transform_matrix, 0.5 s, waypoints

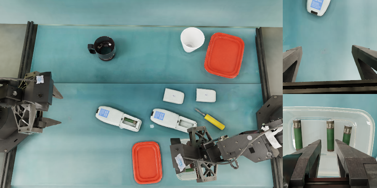R -101 -142 24, -5 26 -96, 99 15 -1, 18. L 10 240 157, 2 -46 -89, -100 -4 0, 66. Camera -144 7 835, 29 1 -96, 2 -100 0
right matrix: -0.146 0.988 -0.046 -0.101 0.954 0.153 0.259 -0.142 0.263 -0.006 -0.965 0.024; gripper: 0.018
left matrix: 0.039 -0.999 0.015 0.010 -0.885 -0.042 -0.464 0.240 0.464 0.005 -0.886 0.157; gripper: 0.066

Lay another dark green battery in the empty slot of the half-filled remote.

right matrix: -0.139 0.990 -0.039 -0.098 0.959 0.144 0.245 -0.143 0.248 -0.004 -0.969 0.014; gripper: 0.019
left matrix: 0.038 -0.999 0.016 0.010 -0.884 -0.041 -0.465 0.241 0.465 0.003 -0.885 0.157; gripper: 0.067
